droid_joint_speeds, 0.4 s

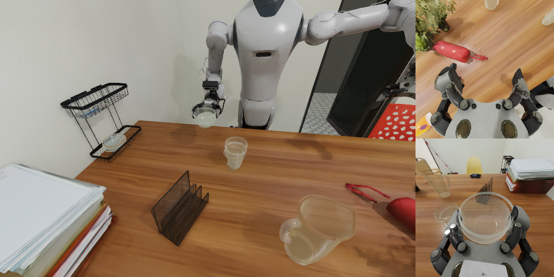R joints -115 -76 83 -128 -84 13 7, 404 -221 223, 100 2 -8, 2 -100 1, 105. L joints 60 9 -59 -104 -2 -24 -39, 435 413 302, 52 -33 -79, -54 -84 0, 113. Camera 1023 -32 565, -78 -22 -58, -25 97 -4

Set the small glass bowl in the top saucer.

[0.03, -0.17, 0.16, 0.12, -0.03, 0.24, -0.07, 0.47, 0.00, 0.00, 0.00, 0.00, 0.00, 0.00, 0.00, 0.06]
